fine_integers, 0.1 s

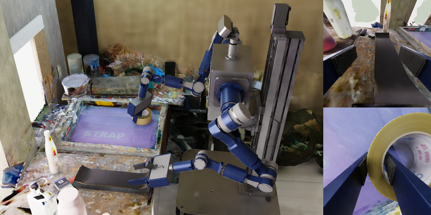R 488 -130 149, 22 -14 -97, -50 -87 1, 27. L 389 395 236, 93 -2 -36, -1 -100 1, 86. Camera 110 1492 1367, 12 -82 -56, -99 -14 0
48834,-12968,14917,29395,-7829,3799,2730,38869,39495,23623,25746,-51,17705,8600

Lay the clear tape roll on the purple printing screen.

48816,-13034,14938,29425,-7785,3901,5024,38868,39494,23622,25732,-61,17736,8600
